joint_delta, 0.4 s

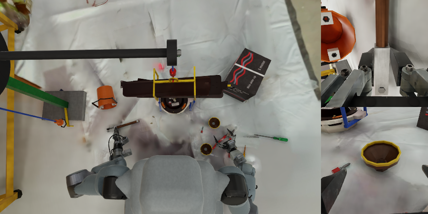R joints -96 71 41 63 15 39 -41, 244 -316 72, 83 41 -38, 45 -89 1, 101. L joints 74 -43 34 -69 2 22 -52, 269 417 21, 83 23 -51, -49 -12 -86, 20. Camera 127 -7 1591, 19 7 -98, 1 -100 -6

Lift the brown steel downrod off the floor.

L518507498480494508484511
